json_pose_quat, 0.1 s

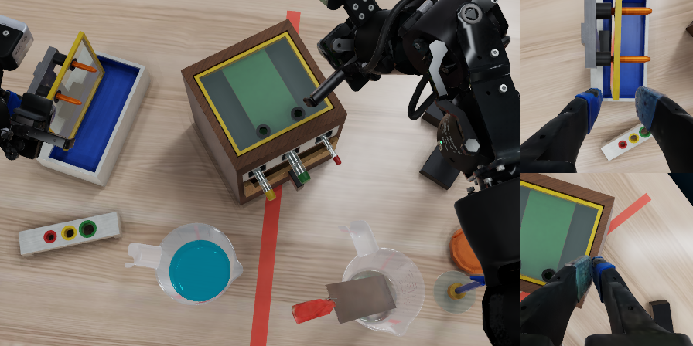R 457 -39 216, 34 45 -83, 80 -60 0, 0. L 366 271 165, 47 -10 -88, -21 -98 -1, 28. Camera 132 -12 818, 28 4 -96, 13 -99 0
{"right": {"position": [0.457, -0.039, 0.216], "rotation": [0.130, -0.854, -0.429, -0.263], "gripper": 0.000}, "left": {"position": [0.366, 0.271, 0.165], "rotation": [0.024, 0.963, -0.103, 0.249], "gripper": 0.028}}

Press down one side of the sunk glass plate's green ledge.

{"right": {"position": [0.450, -0.018, 0.192], "rotation": [0.130, -0.854, -0.429, -0.264]}, "left": {"position": [0.360, 0.257, 0.174], "rotation": [-0.003, 0.952, -0.147, 0.268]}}
